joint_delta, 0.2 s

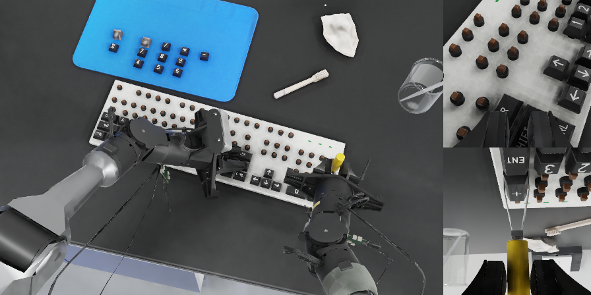R joints 26 108 -62 -87 24 -71, 461 -164 92, 80 -7 -60, 8 100 0, 13. L joints -18 129 -88 -68 41 102, 460 11 43, 26 -72 -64, -94 -33 -2, 10. Camera 114 -38 990, 36 8 -93, 21 -98 0

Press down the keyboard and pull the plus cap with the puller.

R501488487505516491487 L499524513496507500499
